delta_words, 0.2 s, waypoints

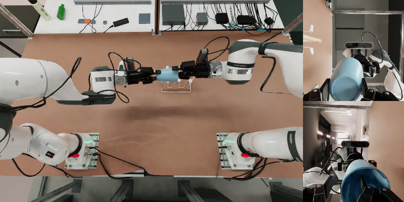R 102 582 359, -100 6 1, 6 100 -1, 56. L 32 614 357, 100 0 8, 0 -100 0, 61. Camera 937, -2 95 32, 100 2 0

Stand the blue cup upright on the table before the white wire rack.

R right 2 up 3 near 3 tipaway 0 open 1 L tipaway 0 close 40
